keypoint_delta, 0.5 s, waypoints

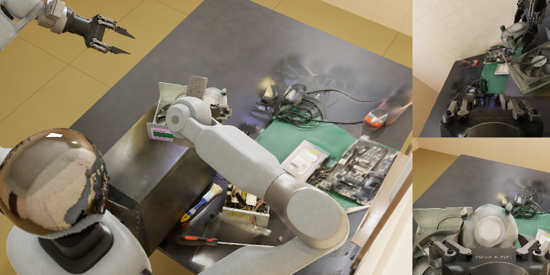R 7 1035 862, 17 69 70, 97 -1 -22, 96. L -215 956 1017, 84 54 7, -26 51 -82, 45. Camera 1473, 0 81 59, 100 0 0

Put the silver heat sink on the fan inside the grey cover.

R443472516500511465423513516 L500500500499502496501498503
